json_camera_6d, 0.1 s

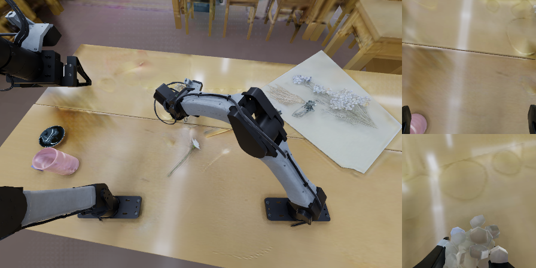R -24 -139 720, 29 -34 89, 94 30 -18, 27. L -342 -135 417, 3 1 100, 100 0 -3, 98. Camera 617, -1 -46 -89
{"right": {"position": [-0.024, -0.139, 0.720], "rotation": [0.208, -0.889, -0.409, 0.935, 0.303, -0.183], "gripper": 0.027}, "left": {"position": [-0.342, -0.135, 0.417], "rotation": [0.001, -1.000, 0.011, 0.999, 0.001, -0.035], "gripper": 0.098}}

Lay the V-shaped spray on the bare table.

{"right": {"position": [-0.024, -0.138, 0.721], "rotation": [0.206, -0.890, -0.406, 0.935, 0.301, -0.187], "gripper": 0.063}, "left": {"position": [-0.342, -0.135, 0.417], "rotation": [0.001, -1.000, 0.011, 0.999, 0.001, -0.035], "gripper": 0.098}}
